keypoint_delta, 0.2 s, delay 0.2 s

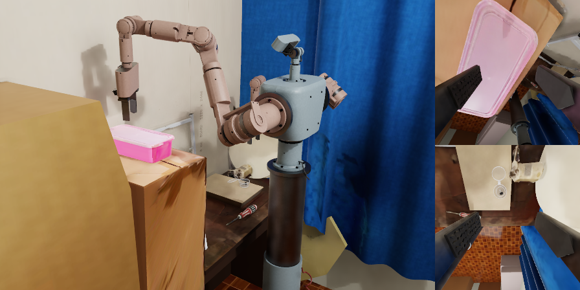R 206 755 2155, 1 100 2, 57 -2 82, 82. L -338 415 1493, -4 99 9, 11 -9 99, 82. Camera 1089, 0 34 94, 100 0 0

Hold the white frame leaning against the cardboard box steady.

R500500500503500504497500496 L517460576492492514436493528
